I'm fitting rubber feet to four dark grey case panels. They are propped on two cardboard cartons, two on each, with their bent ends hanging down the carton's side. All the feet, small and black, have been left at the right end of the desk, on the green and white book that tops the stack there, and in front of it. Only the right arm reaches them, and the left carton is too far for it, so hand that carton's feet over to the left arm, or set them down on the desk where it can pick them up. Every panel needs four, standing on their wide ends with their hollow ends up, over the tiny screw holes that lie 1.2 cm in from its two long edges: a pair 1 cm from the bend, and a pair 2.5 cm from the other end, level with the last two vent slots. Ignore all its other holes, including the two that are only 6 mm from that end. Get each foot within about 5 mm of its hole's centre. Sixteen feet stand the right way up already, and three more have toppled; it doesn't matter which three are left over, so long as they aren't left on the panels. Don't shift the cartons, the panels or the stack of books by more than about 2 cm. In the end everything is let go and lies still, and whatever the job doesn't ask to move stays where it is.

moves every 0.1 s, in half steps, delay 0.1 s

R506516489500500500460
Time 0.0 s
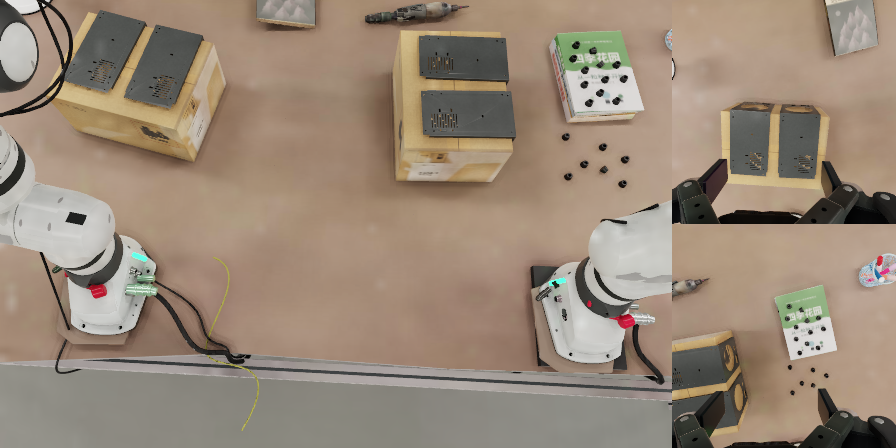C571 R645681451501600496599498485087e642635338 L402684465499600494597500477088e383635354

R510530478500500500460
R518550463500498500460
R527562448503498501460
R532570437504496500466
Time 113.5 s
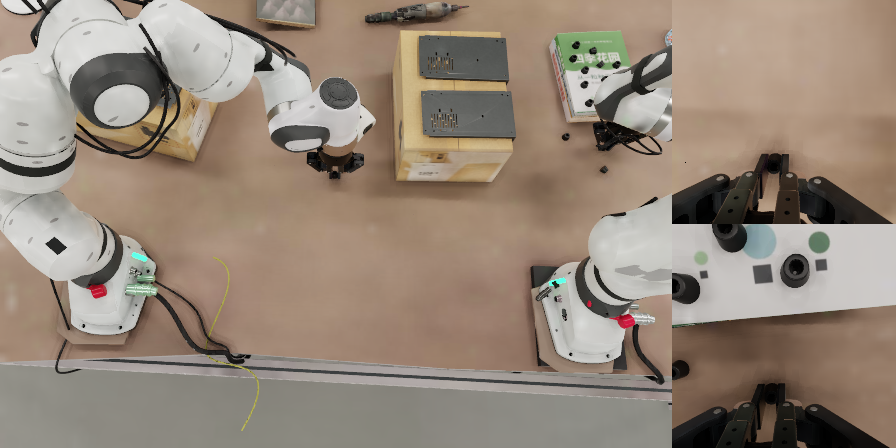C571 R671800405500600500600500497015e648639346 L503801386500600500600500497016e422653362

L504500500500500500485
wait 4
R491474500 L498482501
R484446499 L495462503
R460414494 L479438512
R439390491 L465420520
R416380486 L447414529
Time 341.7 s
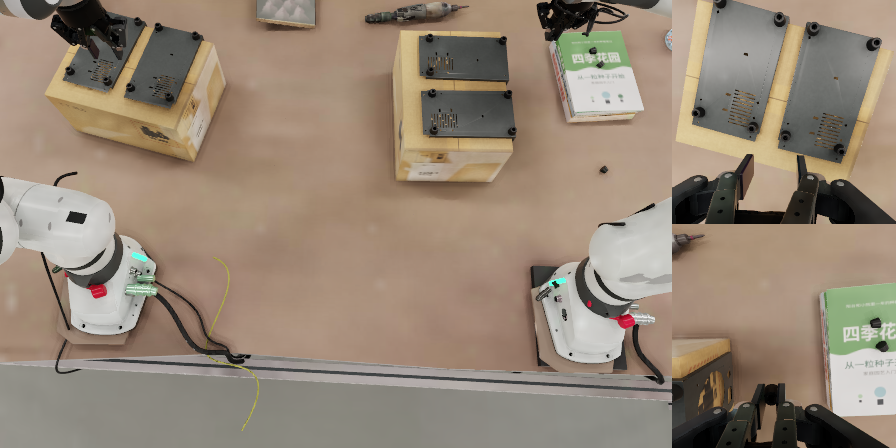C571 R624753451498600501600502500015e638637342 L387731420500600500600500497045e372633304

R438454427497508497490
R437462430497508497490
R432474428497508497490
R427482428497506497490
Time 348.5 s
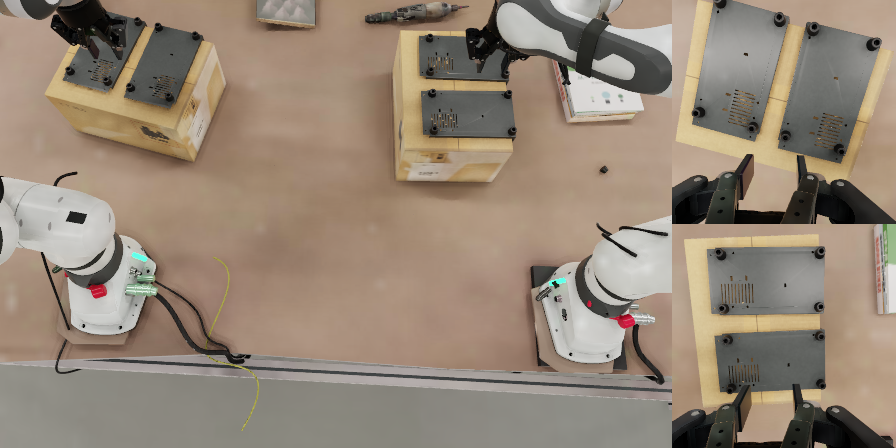C571 R578722406502600500600498498043e637631305 L387731420500600500600500497045e372633304

R485518483
R487520486
R486520489503502505500
R488520492503502507500
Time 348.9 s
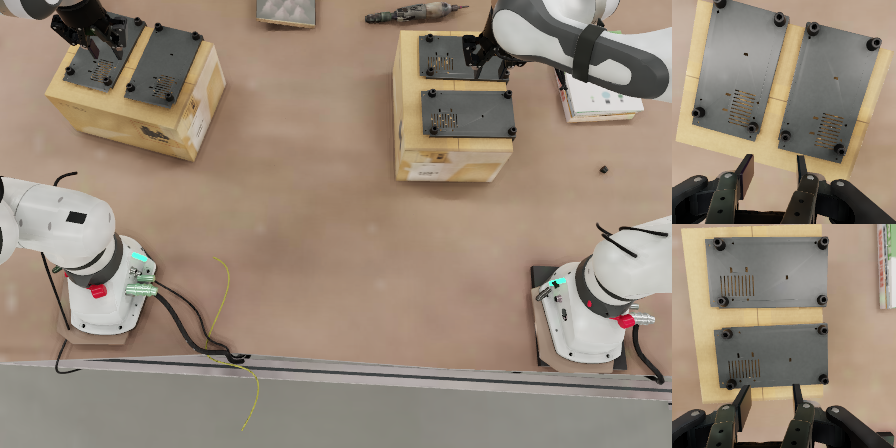C571 R577724404503600498600497498043e637632305 L387731420500600500600500497045e372633304

R487518495503502507500
R488514497503502507500
R488510499505500506500
R487508500505500506500
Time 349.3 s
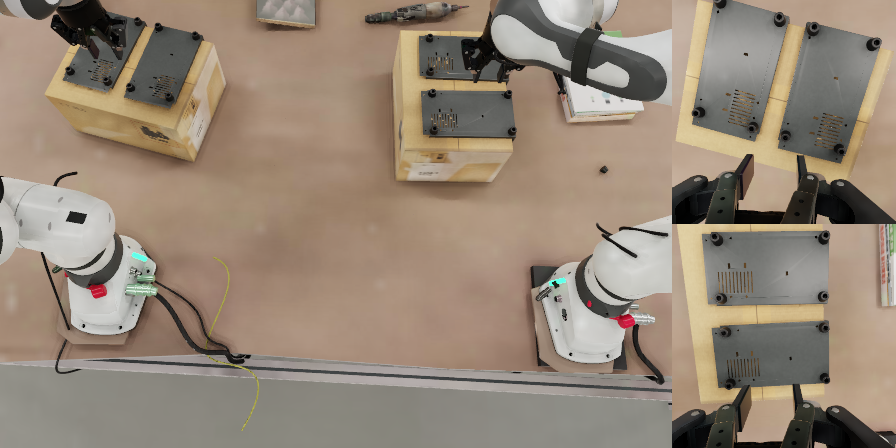C571 R577725403503600498600497497043e637632305 L387731420500600500600500497045e372633304

R487506500505500506500
R490506498
R497504499
hold
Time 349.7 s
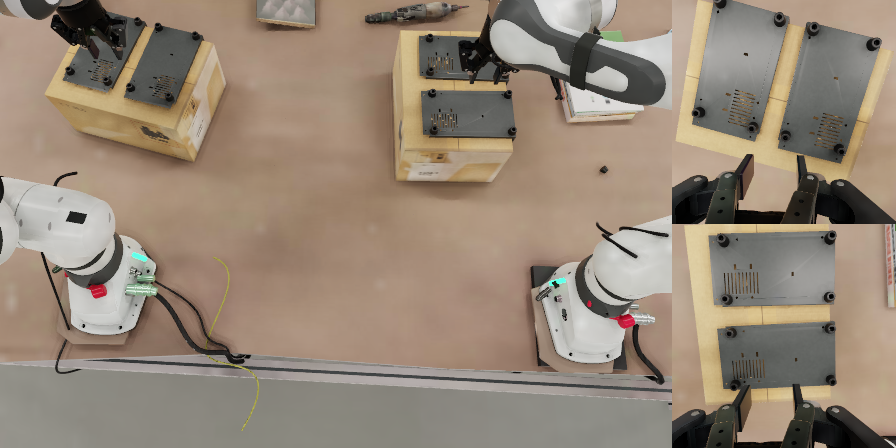C571 R575726403501600500600499497043e637632304 L387731420500600500600500497045e372633304

hold
hold
hold
hold
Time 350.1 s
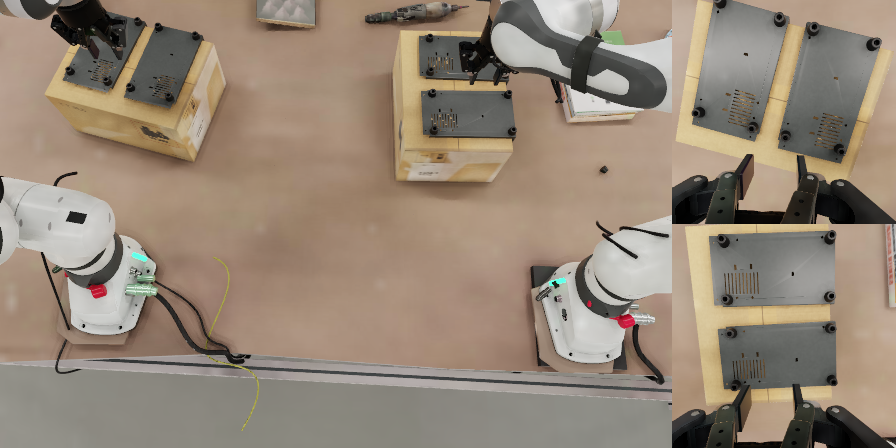C571 R575726403500600500600500497043e637632303 L387731420500600500600500497045e372633304

hold
hold
hold
hold
hold
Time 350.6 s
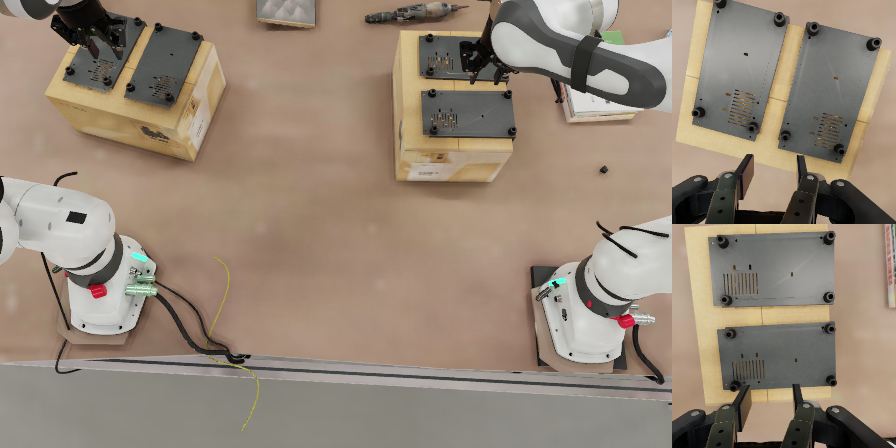C571 R575726403500600500600500497043e637632303 L387731420500600500600500497045e372633304

hold
hold
hold
hold
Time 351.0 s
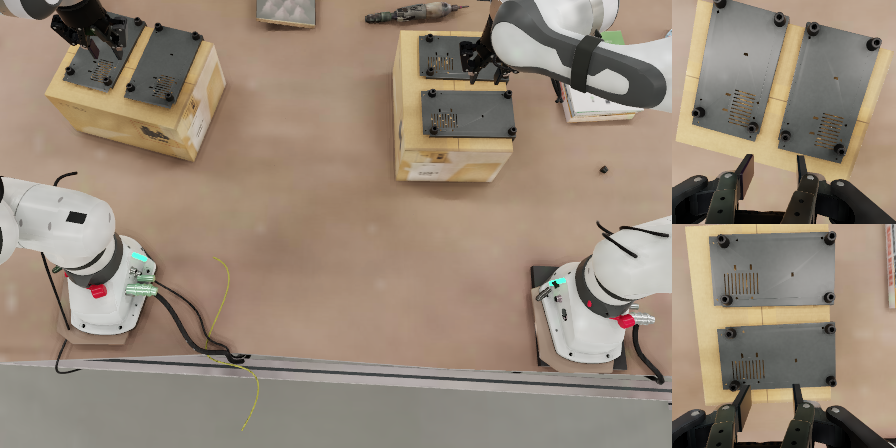C571 R575726403500600500600500497043e637632303 L387731420500600500600500497045e372633304

hold
hold
hold
hold
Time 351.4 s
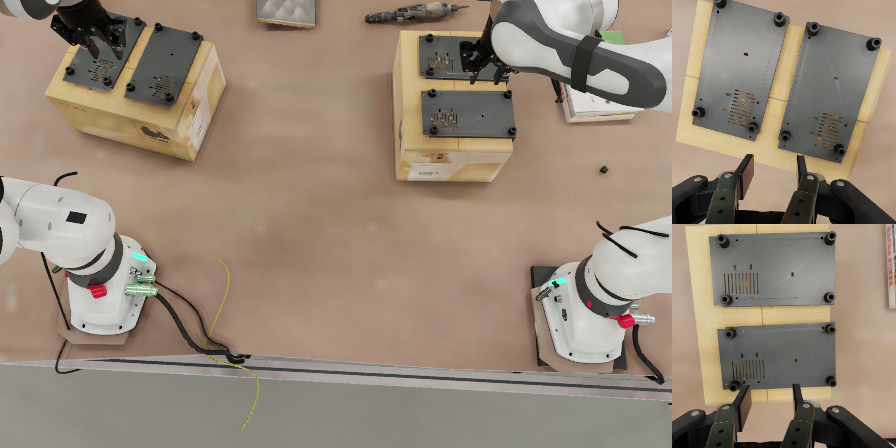C571 R575726403500600500600500497043e637632303 L387731420500600500600500497045e372633304

done
